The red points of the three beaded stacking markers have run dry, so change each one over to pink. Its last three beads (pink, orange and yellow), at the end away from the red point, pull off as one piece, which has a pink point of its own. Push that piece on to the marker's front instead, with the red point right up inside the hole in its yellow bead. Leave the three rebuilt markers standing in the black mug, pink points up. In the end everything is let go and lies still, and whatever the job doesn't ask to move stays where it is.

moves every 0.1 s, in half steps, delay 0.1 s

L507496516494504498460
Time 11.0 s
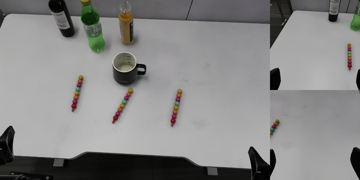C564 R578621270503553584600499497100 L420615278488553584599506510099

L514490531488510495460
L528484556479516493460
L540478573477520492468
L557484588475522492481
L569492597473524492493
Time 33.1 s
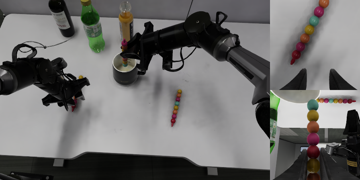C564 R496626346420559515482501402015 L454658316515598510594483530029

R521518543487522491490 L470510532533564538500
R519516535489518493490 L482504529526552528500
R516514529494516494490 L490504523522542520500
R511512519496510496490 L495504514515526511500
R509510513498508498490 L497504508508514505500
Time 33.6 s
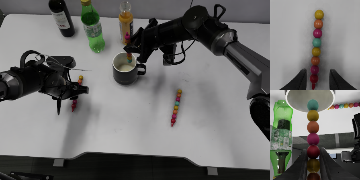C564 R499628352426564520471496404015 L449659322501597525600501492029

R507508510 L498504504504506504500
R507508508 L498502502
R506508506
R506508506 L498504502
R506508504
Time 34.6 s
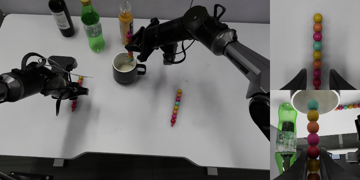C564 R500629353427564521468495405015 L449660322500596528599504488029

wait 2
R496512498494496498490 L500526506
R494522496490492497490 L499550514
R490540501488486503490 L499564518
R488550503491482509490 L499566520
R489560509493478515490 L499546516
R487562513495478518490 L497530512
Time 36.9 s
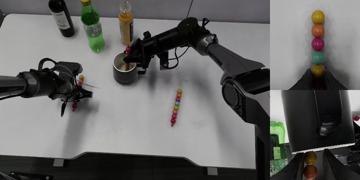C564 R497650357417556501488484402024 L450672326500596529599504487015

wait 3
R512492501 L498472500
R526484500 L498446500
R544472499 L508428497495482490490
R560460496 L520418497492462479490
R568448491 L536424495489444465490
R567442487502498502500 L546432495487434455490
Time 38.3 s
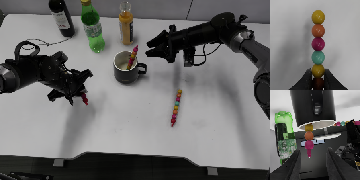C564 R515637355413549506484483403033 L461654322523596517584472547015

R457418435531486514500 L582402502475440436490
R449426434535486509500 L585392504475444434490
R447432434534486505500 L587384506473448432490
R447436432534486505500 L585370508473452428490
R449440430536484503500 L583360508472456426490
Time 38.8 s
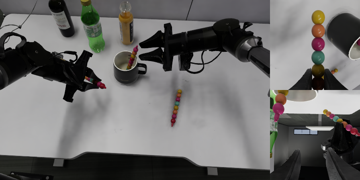C564 R508624344409541508492502400033 L475638322553583516539459582015

R447450434532486504500 L575356508475462428490
R445458440530488504500 L567356507477468430490
R451470456520492503500 L552374504482478441490
R456478469514494503500 L540388503488486453490
R470482480508496503500 L526420500496494470490
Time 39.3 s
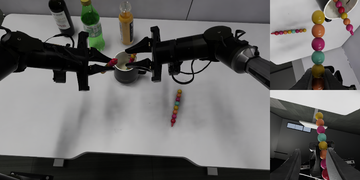C564 R498618334409540508500520402033 L487617324579558521499468595015

R483482483506496504500 L516444497501498482490
R489484485 L512458495505502488490
R491484485 L510462495505502492490
R491484485 L510464495505504492490
R491484485 L510466495505504492490
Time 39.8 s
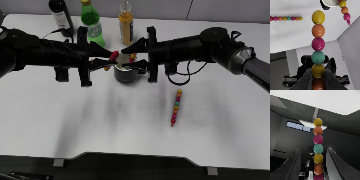C564 R496618334408539509500522402033 L489613325582553522493471595015

R493486486 L508470495506504494490
R495488490 L504480498
R498492496 L502490500
R500496498
hold
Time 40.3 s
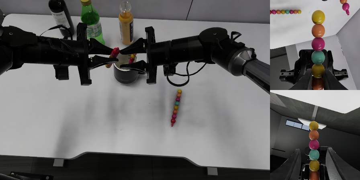C564 R495616332408538508501523403033 L490609324584550522493470595015

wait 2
R474512502498498502500
R450522504498498506500
R438530507498498506500
R443534512500500506500
R465526515500502502495
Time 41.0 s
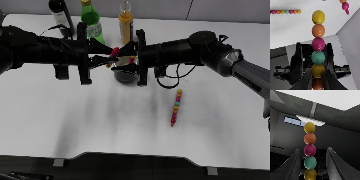C564 R488618331407535506502523403033 L490609324584550522494469595015

R483516513500502500495
R495510512
R497510510
R499510508
R499512508
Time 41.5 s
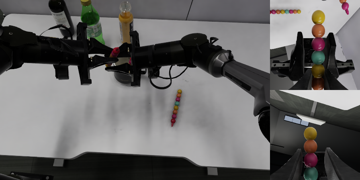C564 R485619332406534506502523403029 L490609325584550522494469595015

R498510506500502498494
R500506506500502500494
hold
hold
hold
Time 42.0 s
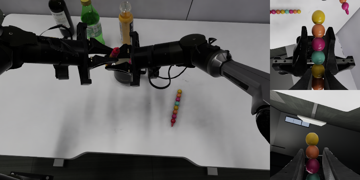C564 R485621333406534507501523403023 L490609325584550522494469595015

hold
R500500500500500500477
R500500500500500500477
R500500500500500500486
R500500500500500500486
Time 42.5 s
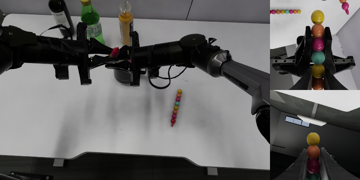C564 R485621333406534507501523403015 L490609324584550522494469595015

R500500500500500500486
R496514502
R490528507
R487542511
R487554513
R487556511 L502498496
R489542509 L502498496
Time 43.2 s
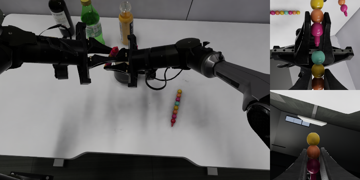C564 R483627335406534507501523403015 L489609325584550522493469595015

R494520506 L502498496
R500510504
R524500500 L502500498
R546494499 L502502500
R561460489 L496520506
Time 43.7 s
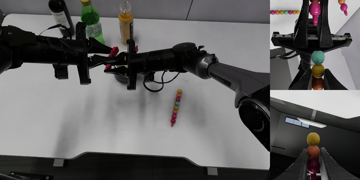C564 R484632336407535507501523403015 L489609325584550522493469595015

R569424479 L491538511
R560392467 L485560519
R551380460 L482578523
R541390461 L478582526
R533400463 L478580526
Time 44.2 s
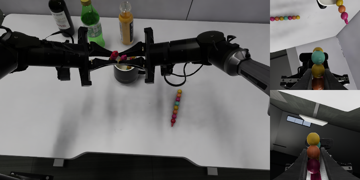C564 R495616333406534508500524403015 L488616327584549522495468594015

R514420471 L481562517
R498436476 L485544511
R479458482 L490526505
R463474485 L492518501
R465490491 L494516498494498500490
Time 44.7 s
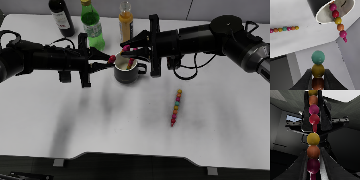C564 R496603330406534507501523403015 L486624330584549522494467594015

R476502498 L494516498494498500490
R488510503 L494514498494498500490
R492512505 L494514498494498500490
R496506502 L496512498
R496502502 L498508498
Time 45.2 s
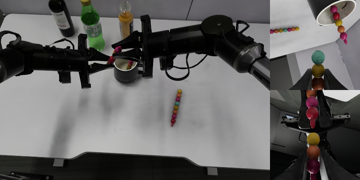C564 R492603329406534507501523403015 L485625330584550522494468595015

hold
hold
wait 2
R498506500
R496512502
R498512500
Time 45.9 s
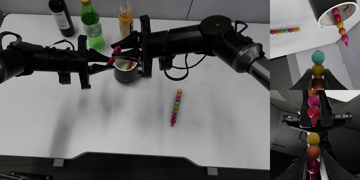C564 R491603330406534507501523403015 L485626330584550522494469595015

R498510500
R500508498
R500508498
R502506498
R502506496
R500506498
hold
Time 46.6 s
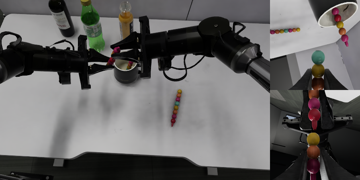C564 R491604330406534507501524403015 L485626330584550522494469595015

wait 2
R500502500
R500504500
R500506500
R500508500
R498508502
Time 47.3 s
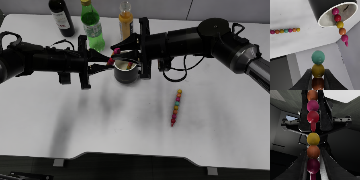C564 R491605330406534507501523403015 L485626330584550522494469595015

R498508502
R496510502
R496512504
R494518504
R494520506
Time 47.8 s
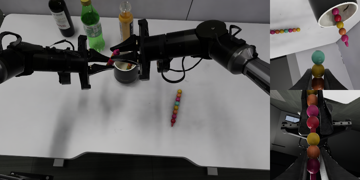C564 R490607330406534507501523403015 L485626330584550522494469595015

R496516504
R498512502
R500512502
R500512502
R500512502
R500510502
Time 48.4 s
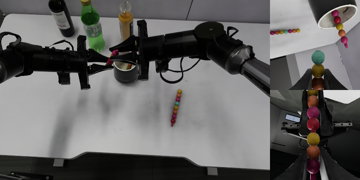C564 R490608331406533507501524403015 L485627330584550522493470595015

R500508500
hold
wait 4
R502502500500500498514
R502502500498500498511
R502502500498500500507
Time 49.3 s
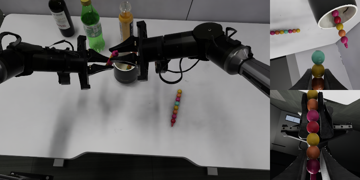C564 R489609331406534507501523403021 L485627330584550522493470595015

R500492502
R498488502
R498488500
R489514509
R479542516
R481538515
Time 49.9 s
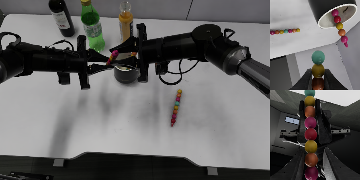C564 R489612331406535507501522402025 L485626330584550522493469595015

R487524509
R494502502
R496494498
R496494498504500500475
R496494498504500500475
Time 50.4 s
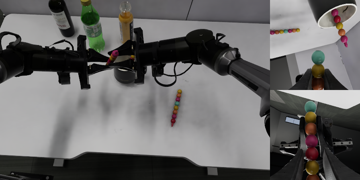C564 R488617333406535507501521402020 L485626330584550522493469595015

R496496496504498500486
R496494496504498500486
R496494496504498500486
R496494496 L498500502500500500515
R496496496 L498500502500500500515
R498496498 L498500502500500500512
R502496502
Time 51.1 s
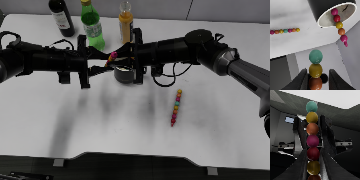C564 R487617332406535507501522402015 L485626330584550522494469595028

R504496504
R504496504
R504496504
R502498502 L479492493
L459480487
R515518517493508488490 L447456484506498500500
R531536534488516477490 L444444480512496501500
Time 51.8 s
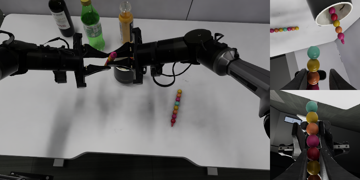C564 R487616332407535507502523403015 L483624330584549522493469595029

R552554558483530463490 L452418475526490500500
R568564577483538457490 L458400473536488499500
R564556574485538463490 L470410474536488499500
R555546564488534473490 L478426478530488500500
R533534538491522485490 L487462485518492501500
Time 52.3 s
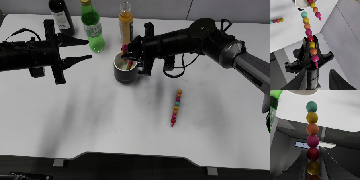C564 R497624343420556519489517402015 L473604326583541538486449585029

R515524519493512492490 L492488495508494501500
R505518510496506496490 L492504503
R502516506 L494508502
R502516506 L494508502
R500516506 L494508502
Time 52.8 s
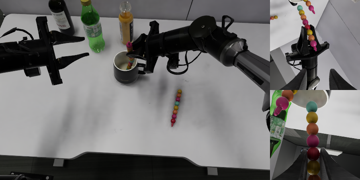C564 R500626346424561523484517403015 L472600325582539542485444582029

R500512504 L496506502
R500508502 L498502502
hold
hold
hold
